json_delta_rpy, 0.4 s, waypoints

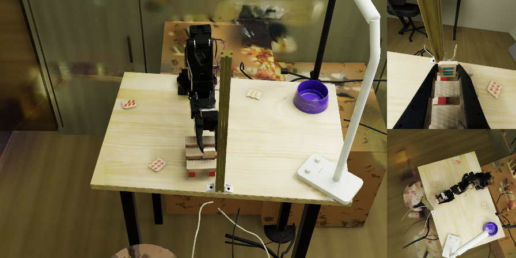R 268 33 76, 98 14 -13, 14 -99 -1, 23. Camera 1051 28 991, -67 -2 -74, -3 100 -1

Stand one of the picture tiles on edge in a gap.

{"arm": {"position": {"x": -2.1, "y": 4.2, "z": -11.4}, "rotation": {"roll": -0.1, "pitch": 0.4, "yaw": 0.1}, "grip": 0.16}}
